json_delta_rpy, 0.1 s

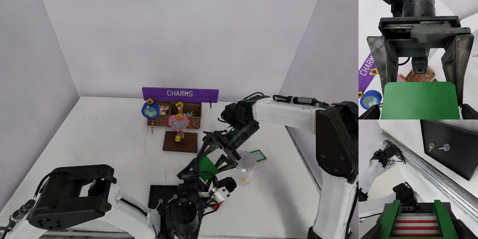R 222 -105 168, -49 73 -48, -16 -61 -77, 74. L 195 -90 165, 95 -30 5, -14 -60 -78, 89. Camera -163 -11 691, 75 0 -67, 2 -100 2

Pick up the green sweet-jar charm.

{"right": {"position": {"x": 0.1, "y": -0.2, "z": -0.3}, "rotation": {"roll": -0.2, "pitch": 0.0, "yaw": 0.0}, "grip": 0.73}, "left": {"grip": 0.96}}
